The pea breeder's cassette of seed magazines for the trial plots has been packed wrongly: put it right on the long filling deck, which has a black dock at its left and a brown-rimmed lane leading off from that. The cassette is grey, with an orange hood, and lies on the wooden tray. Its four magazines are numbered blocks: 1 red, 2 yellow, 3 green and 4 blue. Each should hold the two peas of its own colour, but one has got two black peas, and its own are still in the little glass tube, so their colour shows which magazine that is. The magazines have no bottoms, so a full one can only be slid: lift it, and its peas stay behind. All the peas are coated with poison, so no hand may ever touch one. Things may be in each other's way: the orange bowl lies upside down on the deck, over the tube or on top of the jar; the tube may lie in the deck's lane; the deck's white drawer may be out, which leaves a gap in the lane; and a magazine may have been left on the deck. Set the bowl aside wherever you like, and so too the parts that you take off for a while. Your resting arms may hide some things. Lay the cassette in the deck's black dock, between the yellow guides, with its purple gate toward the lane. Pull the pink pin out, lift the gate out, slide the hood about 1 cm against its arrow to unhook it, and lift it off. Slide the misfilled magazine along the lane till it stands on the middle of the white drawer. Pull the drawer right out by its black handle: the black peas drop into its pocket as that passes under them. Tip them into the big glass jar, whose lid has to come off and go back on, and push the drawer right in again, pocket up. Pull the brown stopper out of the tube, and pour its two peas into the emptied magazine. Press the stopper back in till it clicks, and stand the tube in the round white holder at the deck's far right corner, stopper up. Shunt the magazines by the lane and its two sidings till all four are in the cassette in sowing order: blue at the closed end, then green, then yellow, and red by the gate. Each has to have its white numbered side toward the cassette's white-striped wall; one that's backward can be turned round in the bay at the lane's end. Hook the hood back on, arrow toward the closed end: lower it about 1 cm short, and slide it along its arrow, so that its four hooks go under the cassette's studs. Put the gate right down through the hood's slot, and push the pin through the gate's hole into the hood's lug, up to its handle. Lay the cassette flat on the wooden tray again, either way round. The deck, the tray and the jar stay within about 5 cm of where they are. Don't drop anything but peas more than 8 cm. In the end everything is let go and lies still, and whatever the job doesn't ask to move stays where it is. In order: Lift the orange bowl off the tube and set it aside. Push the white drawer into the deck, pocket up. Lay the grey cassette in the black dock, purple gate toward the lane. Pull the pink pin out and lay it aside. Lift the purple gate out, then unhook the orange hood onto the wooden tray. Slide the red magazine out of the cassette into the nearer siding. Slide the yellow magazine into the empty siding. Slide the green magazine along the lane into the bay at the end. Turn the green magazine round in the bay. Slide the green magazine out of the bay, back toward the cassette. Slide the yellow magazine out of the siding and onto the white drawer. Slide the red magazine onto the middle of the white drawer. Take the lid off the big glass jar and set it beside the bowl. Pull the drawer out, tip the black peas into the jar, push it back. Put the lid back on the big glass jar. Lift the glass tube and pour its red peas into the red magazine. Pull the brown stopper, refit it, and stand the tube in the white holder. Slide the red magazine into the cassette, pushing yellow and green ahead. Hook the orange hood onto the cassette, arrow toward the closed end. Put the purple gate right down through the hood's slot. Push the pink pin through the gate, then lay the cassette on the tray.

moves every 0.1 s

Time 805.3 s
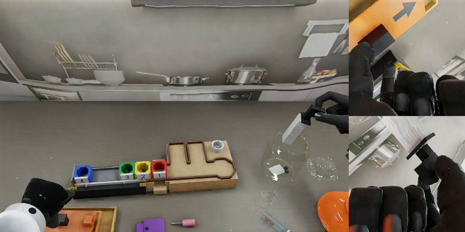C543 R588608373404500526474502404012e605590251 L428652327501600506495494600032e375579240

R508505497501500506492
R506503499501500504492
R506501498503500505492
R507503498502500506492
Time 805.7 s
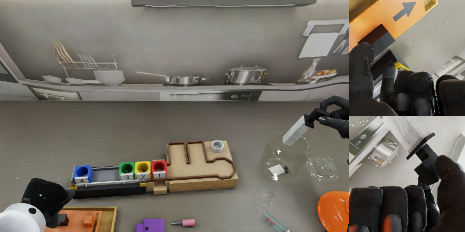C543 R591609372404492526474503404012e603592253 L428652327501600506495494600032e375579240

R507503498502500506492
R507502498502500506492
R506502498502500506492
R504501499501500503492
